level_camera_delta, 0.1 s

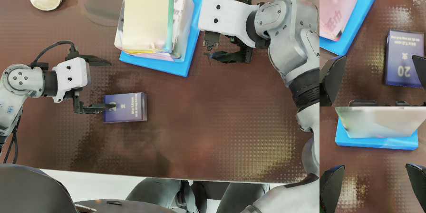R -89 636 194, -67 73 15, 22 0 97, 70. L -317 664 120, 68 74 6, 12 -3 -99, 81. Camera 721, -30 95 11, 95 30 0

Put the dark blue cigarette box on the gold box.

R505496500500501500499 L502498493502503501501
